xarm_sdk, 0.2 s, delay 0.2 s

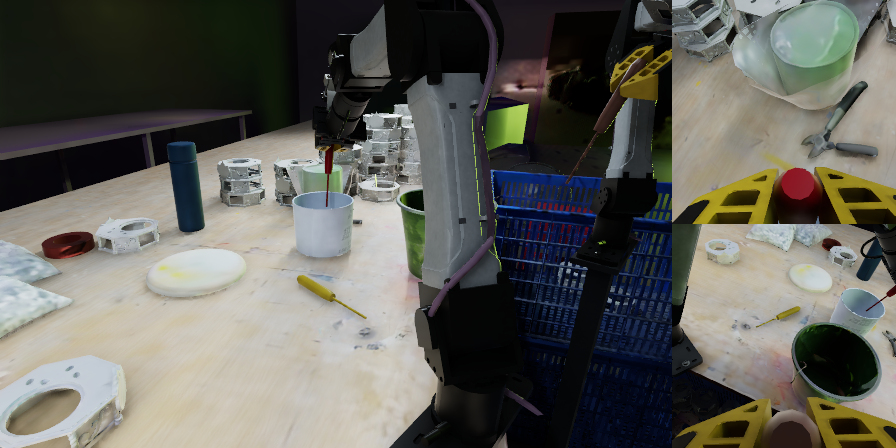R -11 -37 327, 66 63 -41, 74 -64 21, 17. L 470 25 200, 69 -36 -63, -55 -83 -13, 17. Camera -124 629 342, 65 -68 -35, -72 -69 0
right.set_servo_cartesian([-11.3, -37.1, 326.6, 153.4, -62.5, 73.2])
right.set_gripper_position(150)
left.set_servo_cartesian([470.5, 25.2, 200.3, -168.4, -49.9, -42.6])
left.set_gripper_position(149)

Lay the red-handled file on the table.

right.set_servo_cartesian([-11.2, -37.2, 326.7, 153.2, -62.5, 73.3])
right.set_gripper_position(19)
left.set_servo_cartesian([469.7, 21.2, 268.5, -167.5, -52.7, -43.2])
left.set_gripper_position(10)
